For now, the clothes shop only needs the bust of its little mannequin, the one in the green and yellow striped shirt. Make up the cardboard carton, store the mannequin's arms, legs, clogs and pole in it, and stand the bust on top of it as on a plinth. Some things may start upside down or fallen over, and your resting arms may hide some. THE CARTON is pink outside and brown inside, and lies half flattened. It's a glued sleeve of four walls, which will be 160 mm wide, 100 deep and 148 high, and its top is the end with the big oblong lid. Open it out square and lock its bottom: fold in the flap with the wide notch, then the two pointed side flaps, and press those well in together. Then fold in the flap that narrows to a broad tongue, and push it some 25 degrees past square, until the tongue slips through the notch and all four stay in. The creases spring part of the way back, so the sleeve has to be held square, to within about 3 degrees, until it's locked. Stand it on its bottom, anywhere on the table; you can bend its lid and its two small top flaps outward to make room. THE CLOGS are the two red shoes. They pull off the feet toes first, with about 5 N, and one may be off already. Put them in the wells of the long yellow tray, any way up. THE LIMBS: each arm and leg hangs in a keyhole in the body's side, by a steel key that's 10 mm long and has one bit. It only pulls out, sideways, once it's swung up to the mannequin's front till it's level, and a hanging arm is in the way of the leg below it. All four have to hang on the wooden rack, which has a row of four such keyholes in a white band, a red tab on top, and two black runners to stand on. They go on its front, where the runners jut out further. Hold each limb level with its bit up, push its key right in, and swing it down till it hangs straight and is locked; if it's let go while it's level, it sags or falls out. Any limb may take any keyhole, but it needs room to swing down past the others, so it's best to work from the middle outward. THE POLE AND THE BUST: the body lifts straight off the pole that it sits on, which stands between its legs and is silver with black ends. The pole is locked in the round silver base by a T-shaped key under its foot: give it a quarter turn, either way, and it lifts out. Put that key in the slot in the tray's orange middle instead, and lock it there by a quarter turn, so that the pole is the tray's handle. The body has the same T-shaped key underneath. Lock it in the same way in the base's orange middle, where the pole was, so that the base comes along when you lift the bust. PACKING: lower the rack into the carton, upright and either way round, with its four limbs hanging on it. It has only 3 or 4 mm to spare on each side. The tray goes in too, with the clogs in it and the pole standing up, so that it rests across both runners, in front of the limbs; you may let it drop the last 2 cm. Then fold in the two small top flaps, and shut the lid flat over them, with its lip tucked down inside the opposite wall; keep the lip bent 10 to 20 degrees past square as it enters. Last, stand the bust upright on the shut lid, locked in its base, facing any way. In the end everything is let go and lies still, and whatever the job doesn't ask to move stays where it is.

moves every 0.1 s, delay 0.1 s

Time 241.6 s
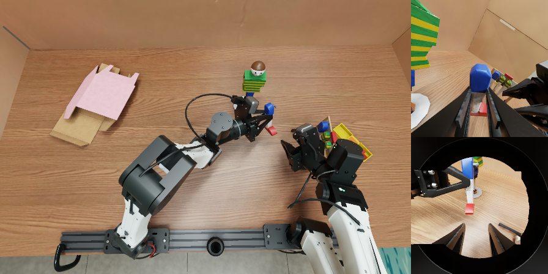C570 R564666310466553578590494543043 L552660328591504542539455419025

L515492494507498501490
L515491494507499501490
L515492494507499501490
L515491493507500501490
L513492493506500501490
